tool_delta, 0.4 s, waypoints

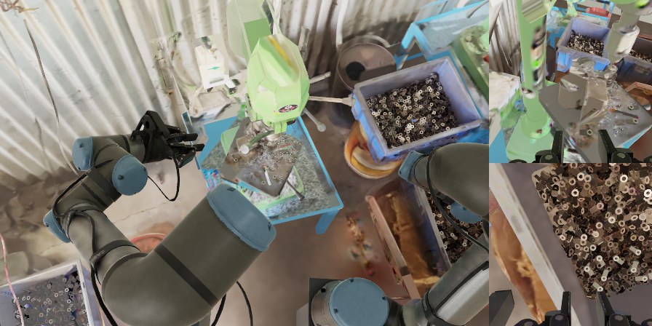R 603 1319 387, 4 100 -9, 99 -5 -16, 26. L -143 1078 498, 74 57 36, 52 -15 -84, 35. Camera 1226, -1 93 38, 100 1 0

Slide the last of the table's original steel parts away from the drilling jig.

R495573627496486437499 L453515598485524524501
